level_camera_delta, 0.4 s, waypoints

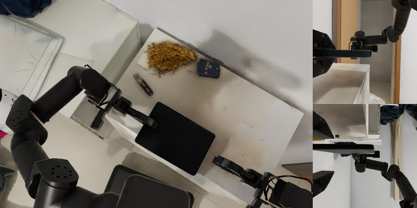R 215 1087 54, -86 -1 50, 0 -100 -1, 63. L -9 1100 179, 86 3 -51, -3 100 1, 14. Camera 1200, 0 97 23, 100 0 0

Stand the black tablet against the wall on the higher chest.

R499500499500500500499 L503489501499498496486
